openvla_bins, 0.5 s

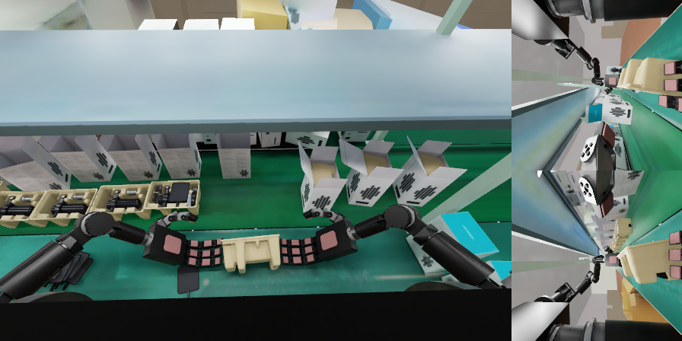R 164 201 812, -60 -42 68, -69 70 -17, 117, tips -38 84 167, 68 207 223, 64 232 197, 64 253 167. L -199 209 803, 53 -50 68, -73 -67 8, 117, tips -33 -92 163, 50 -216 211, 53 -236 179, 51 -260 151. Base. Camera 938, 1 -61 -79

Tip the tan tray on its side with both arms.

129 128 128 128 128 128 255 128 128 128 128 128 128 128 129 129 128 128 128 126 129 129 128 128 128 245 128 128 128 128 127 129 128 127 129 128 128 128 128 128 128
